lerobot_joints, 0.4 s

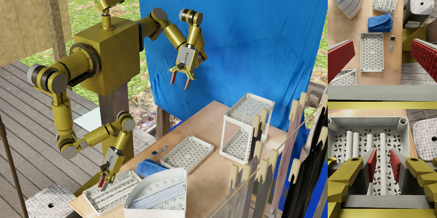R joints -90 88 -148 110 -8 -137 -17, 238 -389 54, -16 -47 -87, -94 33 0, 22. L joints -145 -99 128 -116 -65 127 3, 359 104 417, -3 -42 -91, -100 7 -1, 80. Camera 1217 -1297 1401, -46 68 -56, 83 56 0
{"right_j1.pos": -90.0, "right_j2.pos": 87.7, "right_j3.pos": -147.8, "right_j4.pos": 110.2, "right_j5.pos": -7.6, "right_j6.pos": -136.8, "right_j7.pos": -17.2, "right_grip.pos": 26, "left_j1.pos": -144.6, "left_j2.pos": -99.2, "left_j3.pos": 127.6, "left_j4.pos": -115.7, "left_j5.pos": -65.2, "left_j6.pos": 126.5, "left_j7.pos": 2.6, "left_grip.pos": 97}

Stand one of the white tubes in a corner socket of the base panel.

{"right_j1.pos": -91.3, "right_j2.pos": 86.0, "right_j3.pos": -147.7, "right_j4.pos": 109.6, "right_j5.pos": -7.6, "right_j6.pos": -133.9, "right_j7.pos": -17.3, "right_grip.pos": 28, "left_j1.pos": -144.2, "left_j2.pos": -99.2, "left_j3.pos": 127.9, "left_j4.pos": -116.2, "left_j5.pos": -65.1, "left_j6.pos": 126.6, "left_j7.pos": 2.4, "left_grip.pos": 100}
